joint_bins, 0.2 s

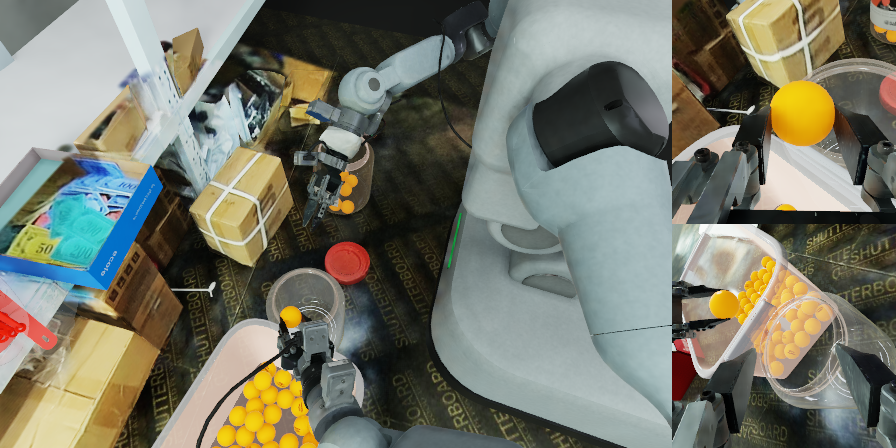R joints -37 56 -29 109 86 -41 12, 342 136 324, 11 81 -58, 58 -53 -62, 54. L joints 120 -29 -45 -97 -27 -31 30, 307 325 287, 62 -66 -43, -78 -57 -26, 37. Camera 129 578 1023, 19 -54 -82, -94 -33 0

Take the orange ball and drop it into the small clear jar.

143 150 111 118 146 127 150 134 114 124 143 125 136 126 124 83
